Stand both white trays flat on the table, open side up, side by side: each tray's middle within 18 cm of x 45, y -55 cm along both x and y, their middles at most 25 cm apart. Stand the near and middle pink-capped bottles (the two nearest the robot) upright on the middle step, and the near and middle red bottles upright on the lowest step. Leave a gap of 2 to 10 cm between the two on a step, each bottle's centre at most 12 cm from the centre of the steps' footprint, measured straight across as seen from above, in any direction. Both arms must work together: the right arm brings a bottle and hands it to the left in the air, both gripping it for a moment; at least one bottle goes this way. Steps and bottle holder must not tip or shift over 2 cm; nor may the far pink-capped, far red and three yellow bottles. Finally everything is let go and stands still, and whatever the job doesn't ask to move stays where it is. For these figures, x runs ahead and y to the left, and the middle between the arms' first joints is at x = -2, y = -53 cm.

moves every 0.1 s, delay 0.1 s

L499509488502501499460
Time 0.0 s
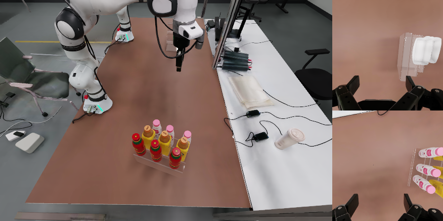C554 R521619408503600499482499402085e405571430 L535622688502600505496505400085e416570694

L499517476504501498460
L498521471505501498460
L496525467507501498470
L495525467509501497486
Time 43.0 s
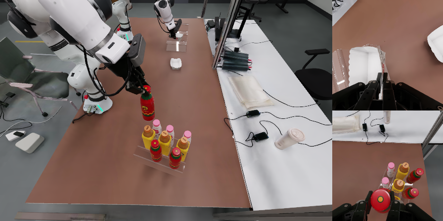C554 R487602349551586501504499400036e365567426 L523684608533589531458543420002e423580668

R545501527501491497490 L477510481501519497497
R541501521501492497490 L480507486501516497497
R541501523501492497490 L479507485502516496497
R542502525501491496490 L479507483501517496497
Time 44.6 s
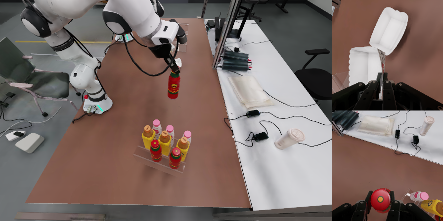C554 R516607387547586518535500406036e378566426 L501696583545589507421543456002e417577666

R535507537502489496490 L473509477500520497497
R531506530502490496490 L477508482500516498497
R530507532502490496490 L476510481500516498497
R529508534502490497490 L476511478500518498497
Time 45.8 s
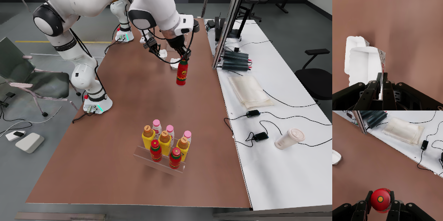C554 R528613419540587529559500419036e385566429 L485706568546588489411545491002e418579663

R522512542503489497490 L489532485498508500497
R520510535503491497490 L492527486498506500497
R519511535503491497490 L494526486497504499497
R518511533503491496490 L496524486497502499497
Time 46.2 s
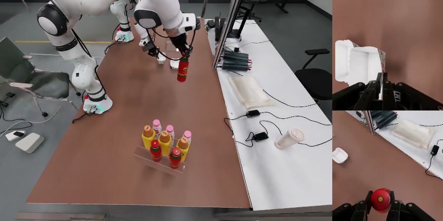C554 R530616432537587533566501425036e388567430 L482714567544589487411545499002e421582660

R517511532503491496490 L496522486497502499497
R516511529503493497490 L495520487497502500497
R514510525503494497490 L496518487496501500497
R513509519503495497490 L496515488496501500497
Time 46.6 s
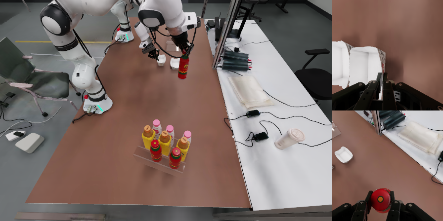C554 R531618441535587536572500430036e389567431 L481718566545588486411545500002e422585658

R513506512503496497490 L496515489496501499497
R512505506504498497490 L496516489496501499497
R512504503504498497490 L495516489497501500497
R512504503504499497490 L495517489497501500497
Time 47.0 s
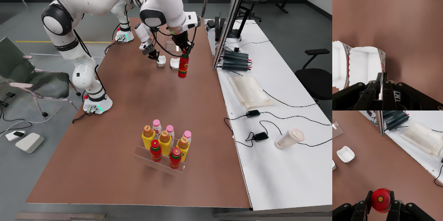C554 R531619444534587536573500432036e390567432 L482721566545588486411545500002e423587656

R512504502504499497490 L495517489497501500497
R512504502504499497490 L496517490496501500497
R512504502504499497490 L496515490496501500497
R512504502503499497490 L495512490496501500497
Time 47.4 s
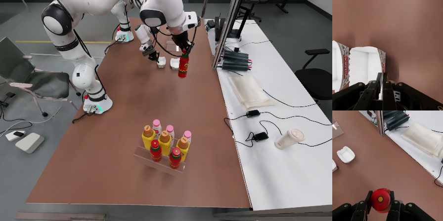C554 R531619444534587537573500432036e390567432 L482724566545588486411545500002e424588655

R512504502503499497490 L495509490497501500497
R511505502503499497490 L495507490497501500497
R511505502503499497490 L495506490497501500497
R511505502503499497490 L495506490497501500497
R511505502503499497490 L494507491497501500497
R511505502503499497490 L494507491497501500497
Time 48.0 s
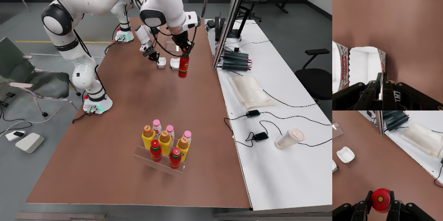C554 R532619444534586537573500432036e390567432 L482725565545588486411545500002e425589655

R509505501503499498490 L494507491497501500497
R507504500 L494507491497501500497
R504502499 L494507491497501500497
R502499500 L495507492497501500497
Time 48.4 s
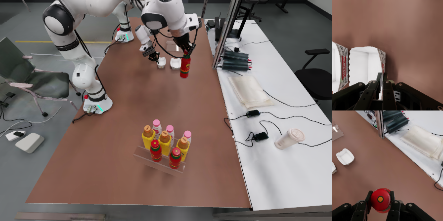C554 R534621445535585539574500433036e391567432 L482725565545588486411545500002e425589654

R501497501 L497505494
R501497501 L499503496
R501497500 L500500498
R501497500
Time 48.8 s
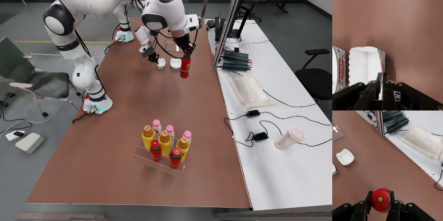C554 R534621445535585539574500433036e392567432 L481727563545588484411546500002e425590654

R500498500
R500498500
R500498500
R500498500
